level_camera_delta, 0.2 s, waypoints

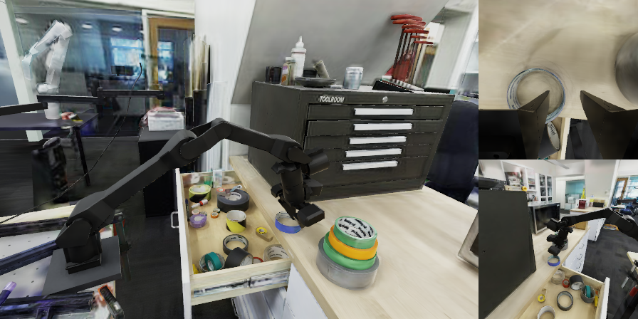R 196 415 606, 27 96 11, 37 0 -93, 40. Camera 459, 2 35 94, 100 -5 0

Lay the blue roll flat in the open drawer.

R499506500500501500501
